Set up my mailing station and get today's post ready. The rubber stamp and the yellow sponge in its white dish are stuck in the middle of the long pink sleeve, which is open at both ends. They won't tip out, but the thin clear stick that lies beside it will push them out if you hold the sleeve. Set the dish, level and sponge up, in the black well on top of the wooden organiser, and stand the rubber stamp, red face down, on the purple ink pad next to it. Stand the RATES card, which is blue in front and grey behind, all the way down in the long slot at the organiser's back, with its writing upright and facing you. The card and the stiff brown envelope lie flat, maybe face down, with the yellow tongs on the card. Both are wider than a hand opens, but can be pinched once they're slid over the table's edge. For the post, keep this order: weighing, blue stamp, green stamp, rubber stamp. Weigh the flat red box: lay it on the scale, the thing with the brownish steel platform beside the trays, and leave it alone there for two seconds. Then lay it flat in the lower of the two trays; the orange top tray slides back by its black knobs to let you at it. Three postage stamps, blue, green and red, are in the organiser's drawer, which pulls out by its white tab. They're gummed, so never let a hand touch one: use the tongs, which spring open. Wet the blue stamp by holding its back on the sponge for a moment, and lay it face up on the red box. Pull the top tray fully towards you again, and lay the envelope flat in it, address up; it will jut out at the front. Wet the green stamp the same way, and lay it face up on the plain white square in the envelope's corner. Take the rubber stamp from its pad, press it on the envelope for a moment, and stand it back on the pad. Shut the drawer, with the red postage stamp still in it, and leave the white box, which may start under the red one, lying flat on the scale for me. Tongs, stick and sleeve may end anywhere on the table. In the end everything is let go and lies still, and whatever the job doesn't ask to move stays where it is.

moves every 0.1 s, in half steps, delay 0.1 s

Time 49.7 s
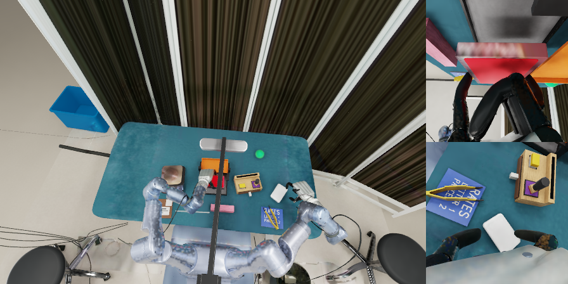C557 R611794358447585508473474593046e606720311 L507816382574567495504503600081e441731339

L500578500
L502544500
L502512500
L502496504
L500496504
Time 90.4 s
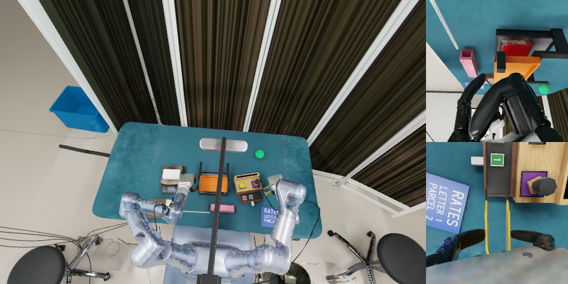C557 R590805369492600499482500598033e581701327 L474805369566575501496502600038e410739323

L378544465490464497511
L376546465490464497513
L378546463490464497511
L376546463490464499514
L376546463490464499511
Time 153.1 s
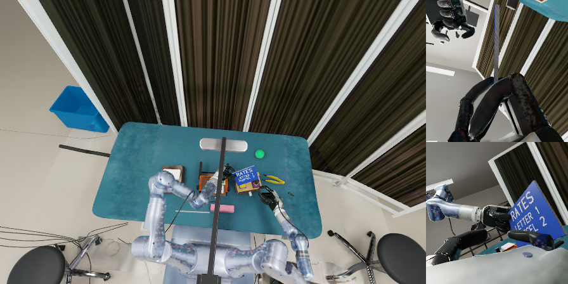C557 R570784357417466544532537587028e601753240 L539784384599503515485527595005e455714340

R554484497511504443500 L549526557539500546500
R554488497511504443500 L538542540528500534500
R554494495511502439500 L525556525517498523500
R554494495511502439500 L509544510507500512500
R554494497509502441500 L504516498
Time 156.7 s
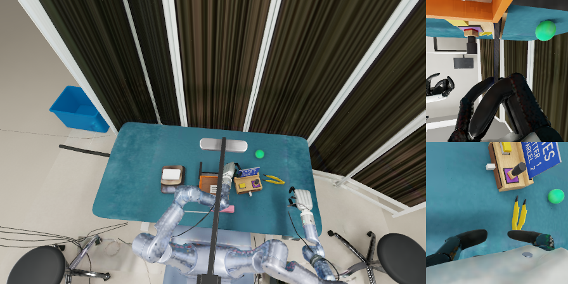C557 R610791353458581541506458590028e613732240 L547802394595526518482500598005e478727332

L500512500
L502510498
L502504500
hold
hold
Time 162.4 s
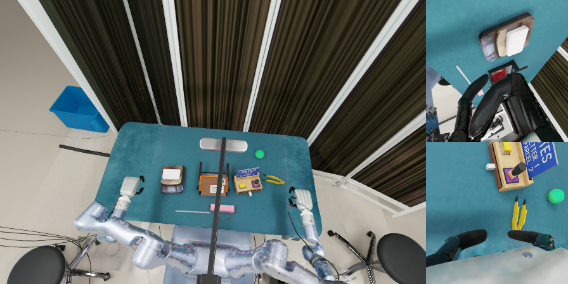C557 R610791353458581541506458590028e613732240 L406791366563572530506458590028e390713306

done
